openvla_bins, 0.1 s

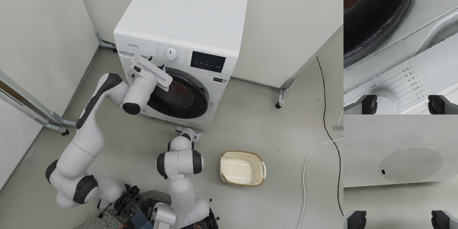R 140 133 1423, 19 -9 98, 94 31 -16, 72. L -70 -242 843, 30 -78 54, -82 -50 -27, 57. Camera 1444, 0 -45 -89

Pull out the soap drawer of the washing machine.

128 128 128 128 128 128 243 119 128 132 129 138 124 162
